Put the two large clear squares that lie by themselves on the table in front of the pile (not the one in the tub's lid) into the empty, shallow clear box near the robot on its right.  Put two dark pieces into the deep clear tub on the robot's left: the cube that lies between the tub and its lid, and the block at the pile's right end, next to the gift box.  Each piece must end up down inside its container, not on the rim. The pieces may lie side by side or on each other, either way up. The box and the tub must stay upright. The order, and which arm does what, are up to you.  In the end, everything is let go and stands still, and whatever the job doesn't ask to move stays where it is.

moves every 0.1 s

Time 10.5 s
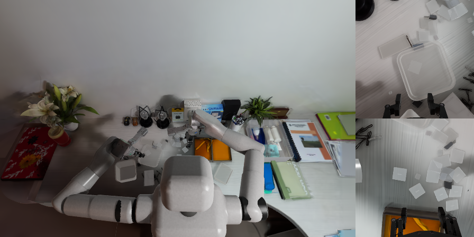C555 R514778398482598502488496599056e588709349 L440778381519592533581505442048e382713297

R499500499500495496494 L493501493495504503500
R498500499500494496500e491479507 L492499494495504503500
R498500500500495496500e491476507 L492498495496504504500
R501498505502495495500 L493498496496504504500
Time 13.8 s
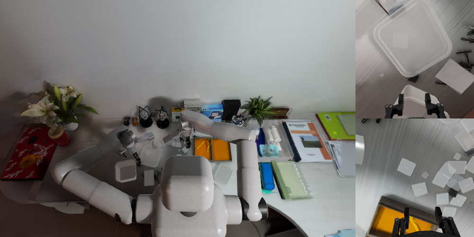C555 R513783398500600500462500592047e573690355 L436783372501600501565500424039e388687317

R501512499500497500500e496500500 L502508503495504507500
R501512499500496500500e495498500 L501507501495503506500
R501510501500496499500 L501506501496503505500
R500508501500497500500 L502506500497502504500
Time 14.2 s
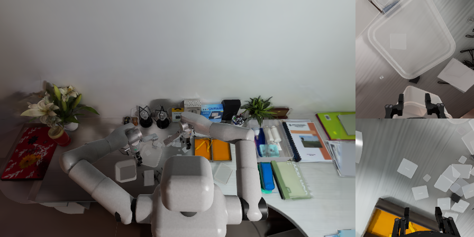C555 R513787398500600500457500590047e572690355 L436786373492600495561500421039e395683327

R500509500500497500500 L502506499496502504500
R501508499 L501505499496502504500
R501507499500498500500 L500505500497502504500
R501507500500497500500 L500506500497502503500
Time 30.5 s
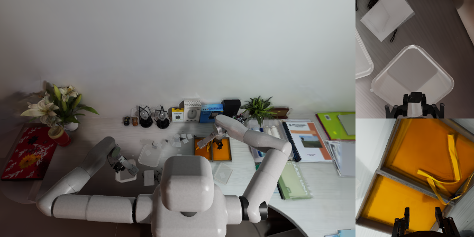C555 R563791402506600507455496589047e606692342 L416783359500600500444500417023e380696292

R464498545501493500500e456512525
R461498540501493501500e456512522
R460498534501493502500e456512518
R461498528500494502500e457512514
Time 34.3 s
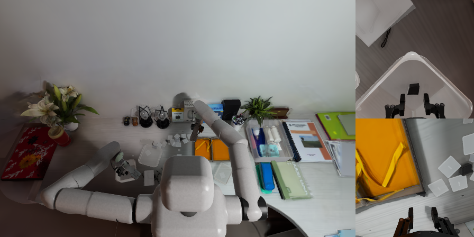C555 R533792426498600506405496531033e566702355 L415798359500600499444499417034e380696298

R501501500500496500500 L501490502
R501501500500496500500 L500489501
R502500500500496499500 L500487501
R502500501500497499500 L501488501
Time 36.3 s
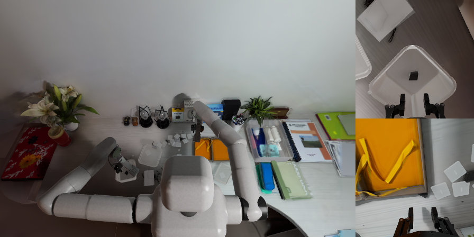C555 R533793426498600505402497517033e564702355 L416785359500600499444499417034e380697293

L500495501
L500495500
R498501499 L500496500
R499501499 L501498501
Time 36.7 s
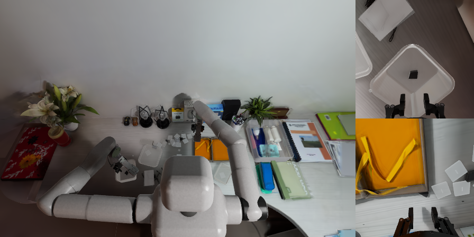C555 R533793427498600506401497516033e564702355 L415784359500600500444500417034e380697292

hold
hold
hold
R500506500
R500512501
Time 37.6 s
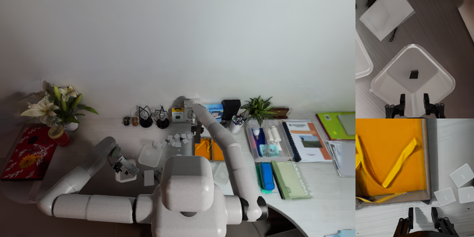C555 R533800427498600506401497515033e558708353 L416783359500600500444500417034e380697292

R499513500
R500513500
R498509496e499505499
R498504492
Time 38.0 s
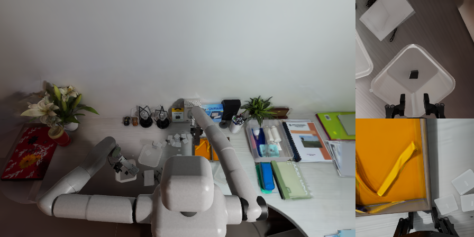C555 R532804426498600505401497516033e554712352 L416783359500600500444500417034e380697292

R500500493e533485509
R502499491
R499500495
hold
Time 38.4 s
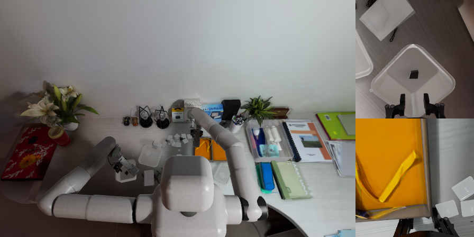C555 R532804424498600506401497515033e563708354 L416783359500600500444500417034e380697292

R500500500500500500467
R500500500500500500467
R500500500500500500480
R500500500500500500480
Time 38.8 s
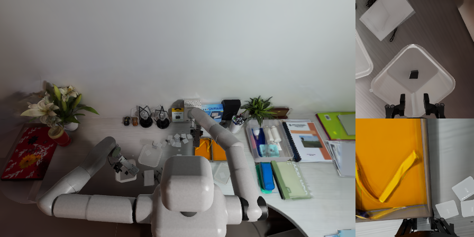C555 R532804424498600505401497515021e563708354 L416783359500600500444500417034e380697292

R500500500500500500480
R500494500
R501488500
R501488503
R501487503
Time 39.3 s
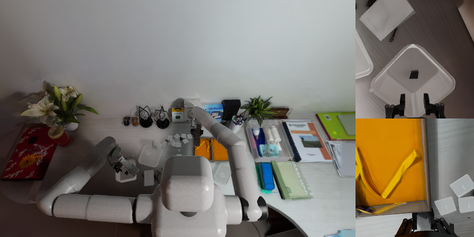C555 R532801423498600505401497515021e565706354 L416783359500600500444500417034e380697292

R500486501
R501483502
R501483503
R501487503
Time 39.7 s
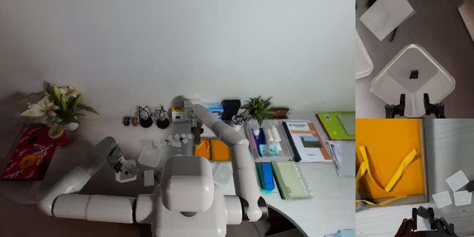C555 R532795423498600505401497515021e567702355 L416783359500600500444500417034e380697292

R501487502
R501486501
R501488501
R500494501
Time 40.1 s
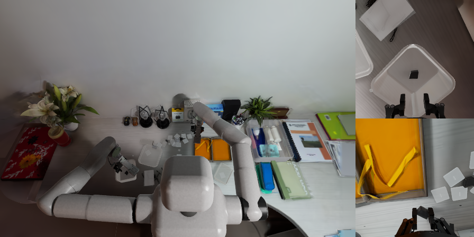C555 R533791423498600505401497515021e569700355 L416783359500600500444500417034e380697292

R500498501
hold
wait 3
R499499501e500500500
R494500501501502501490e499500500
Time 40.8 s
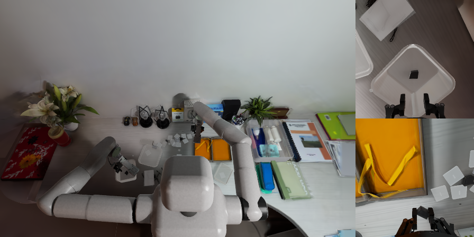C555 R532791424498600506401497516021e569700355 L416783359500600500444500417034e380697292

R486501501501503503490e498500500
R478501499501505505490e497500500
R473501500502507506490e497500500
R468501499502508507490e496500500
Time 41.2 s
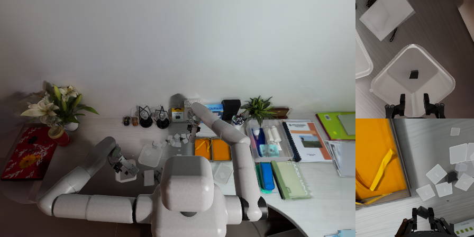C555 R524791425492599509404490525021e568700355 L416783359500600500444500417034e380697292

R464501498502510508490e495501500
R462500497502512509490e495501500
R460500495501513509490e494501500
R459499494501514509490e492501500
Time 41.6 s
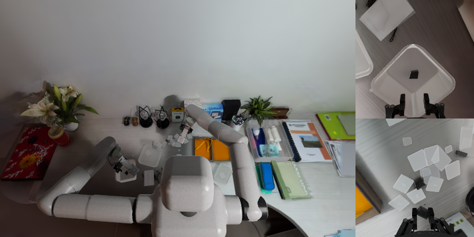C555 R509790425482597515413477543020e566700355 L416783359500600500444500417034e380697292

R459499493501515509490e491501500
R462499491499516508490e491502499
R464499489498517507490e490502499
R466500486498518506490e490502499
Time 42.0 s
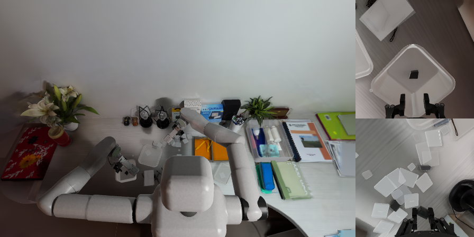C555 R495790423476595521431468565020e562700355 L416783359500600500444500417034e380697292

R469501484497518505490e490502499
R473502481496518504490e490502499
R477504478495519503490e490502499
R481505475494518501490e490502499
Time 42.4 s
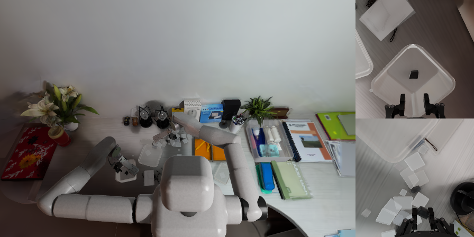C555 R485790416478595522454470584020e558701355 L416783359500600500444500417034e380697292

R485505473494517500490e490502498
R488505470494517499490e491501499
R492506468493516497490e490501498
R495505467493514496490e490502498
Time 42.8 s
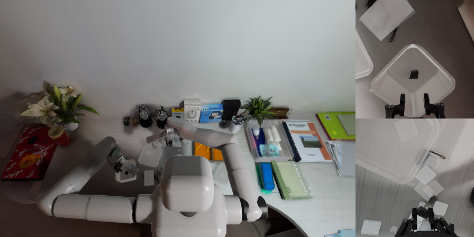C555 R482792406485597518475478594020e555701354 L416783359500600500444500417034e380697292

R497504467493513495490e491502498
R499504467493511494490e491502498
R501503468494510494490e492501498
R502502468494509494490e494501499
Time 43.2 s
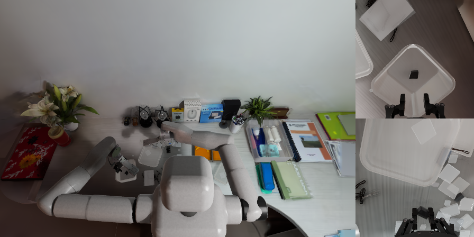C555 R483794392497600509494490599020e552702354 L416783359500600500444500417034e380697292

R503501472495507494490e495501499
R502501476496506495490e495501499
R502501479496505496490e497500499
R501501483497503497490e497498500
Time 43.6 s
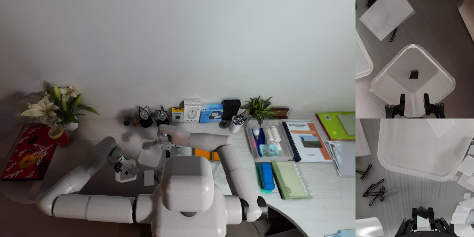C555 R484794383504600503502497600020e551703353 L416783359500600500444500417034e380697292

R500501490e497495500
R501500498e497496500
hold
hold
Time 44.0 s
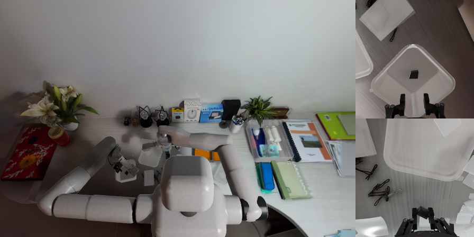C555 R485794381505600503503497600020e551703353 L416783359500600500444500417034e380697292

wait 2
R500506500
R500512500
R499516497
R499512496
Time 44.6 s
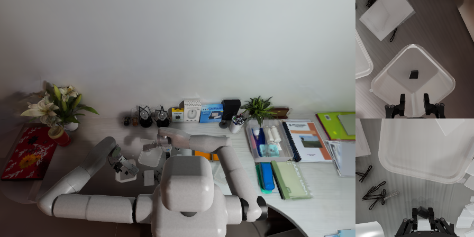C555 R485797382505600504502495600020e551706353 L416783359500600500444500417034e380697292

R498512496
R498514499
R499517496
R499513495
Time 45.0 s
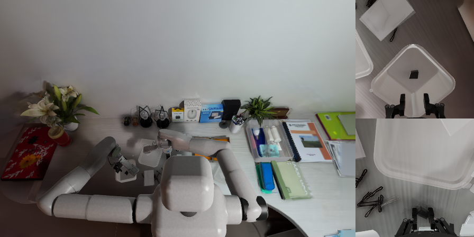C555 R485803382505600504502495600021e551714351 L416783359500600500444500417034e380697292

R498506496498501500514
R498502497499501501512
R499501498499500500509
hold
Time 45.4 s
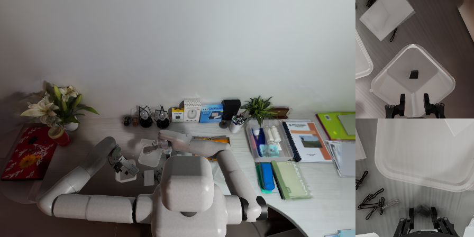C555 R485804382505600504502496600031e551716350 L416783359500600500444500417034e380697292

hold
R498501498
hold
R500494500500500500505e500488504
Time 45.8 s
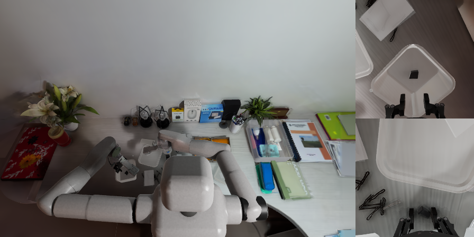C555 R484804380504600502502498600032e551716350 L416783359500600500444500417034e380697292

R501488501500500501505e502480507
R503483507
R504483506
R509489505500500500510
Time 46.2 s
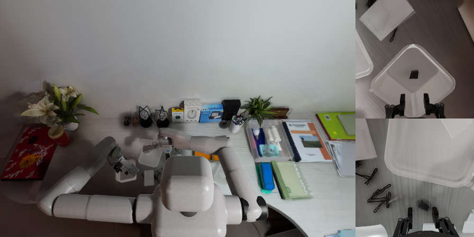C555 R485798380503600502502498600037e552709352 L416783359500600500444500417034e380697292

R514493508501500500510
R516496508500500501507
R514497506
R513497505
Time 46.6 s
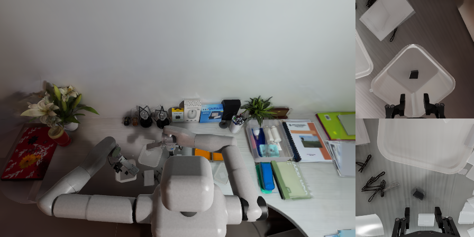C555 R490797382502600502502498600046e558707354 L416783359500600500444500417034e380697292

R512497504
R511497504500500501500
R510497504
R508497503e509491502
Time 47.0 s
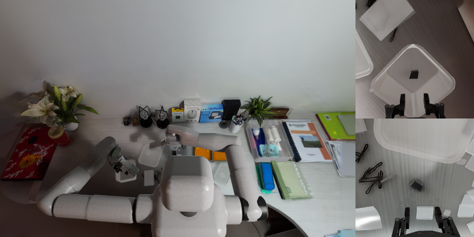C555 R494796383501600501503499600046e562706354 L416783359500600500444500417034e380697292

R507497503e507490502
R507498506
R506499504500500501500
R506500503
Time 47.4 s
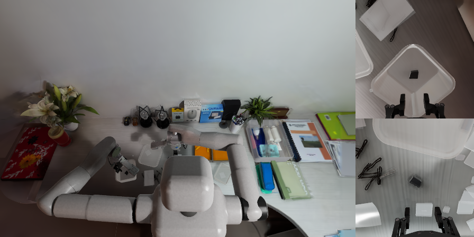C555 R496796383501600501503499600046e564703355 L416783359500600500444500417034e380697292

R506500503
R505499502e503493501
R505499502e502491501
R506498505
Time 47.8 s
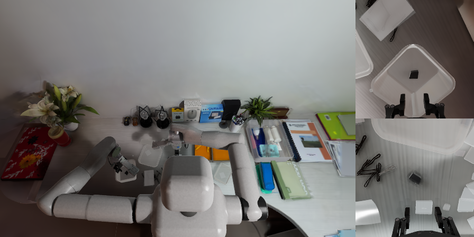C555 R498796384500600500503500600046e565701355 L416783359500600500444500417034e380697292

R505499504
R505500503
R505500503
R505500502
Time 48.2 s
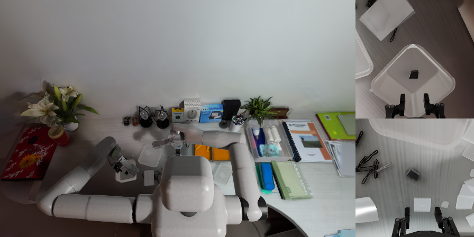C555 R499796384500600501503499600046e566700355 L416783359500600500444500417034e380697292

R505500502
R505500502e503491501
R505499503500499501500e502489501
R506498505
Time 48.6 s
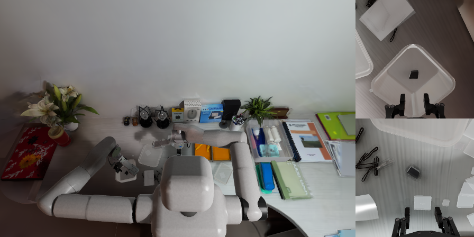C555 R501796384499600500503500600046e567698355 L416783359500600500444500417034e380697292

R504499504
R502500502
hold
hold
hold
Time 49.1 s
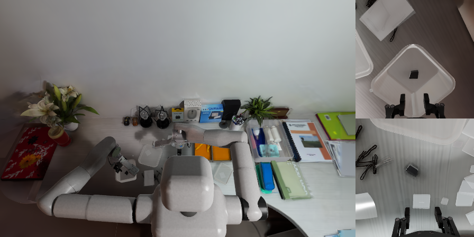C555 R501795385499600500503500600046e567698355 L416783359500600500444500417034e380697292

hold
hold
hold
hold
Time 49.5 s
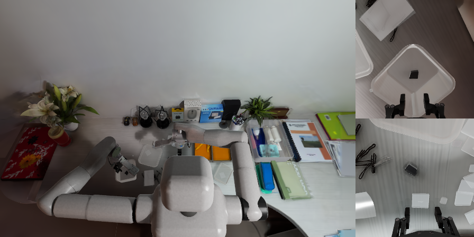C555 R502795385499600501502499600046e567698355 L416783359500600500444500417034e380697292

hold
R500506499500502500500
R499512499500504500500
R500512499500504500500
R500512499
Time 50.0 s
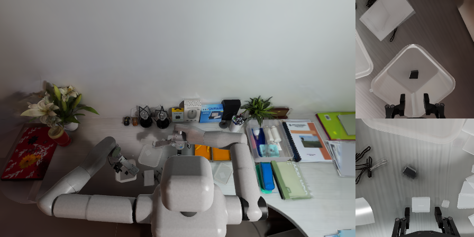C555 R502799385499600501506499600046e568701355 L416783359500600500444500417034e380697292

R500513499500502500500e494503500
R499514499e492502500
R500513501
R500508500
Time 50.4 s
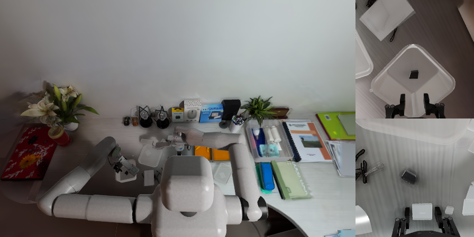C555 R501804385499600501508499600046e566703355 L416783359500600500444500417034e380697292

R501504499
R500501500500500499476
R500500500500500499476
R500500501500500499484
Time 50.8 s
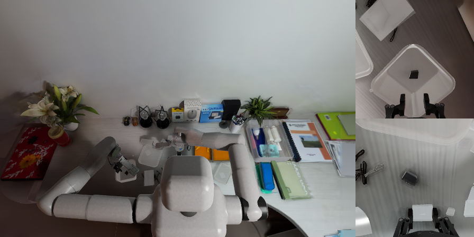C555 R501804385499600500508500600034e565703355 L416783359500600500444500417034e380697292

R501500501500500500489
R501500501500500500489
R501500500500500500489
R501494500
R500488500
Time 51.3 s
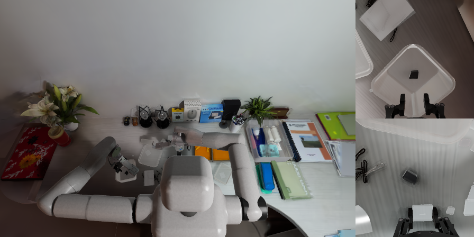C555 R502803384500600501508500600034e566702355 L416783359500600500444500417034e380697292

R500487501
R499486501
R500485500e500484501
R499484501e499481501
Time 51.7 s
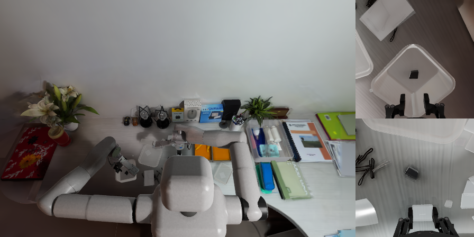C555 R502798384499600500508501600034e566698355 L416783359500600500444500417034e380697292

R500483504
R498483501
R499489499
R499488501
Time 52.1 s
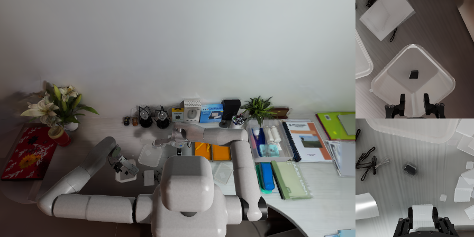C555 R502793385500600501508499600034e566693355 L416783359500600500444500417034e380697292

R500486500e498483500
R499486501e497481499
R500492503
R499497501
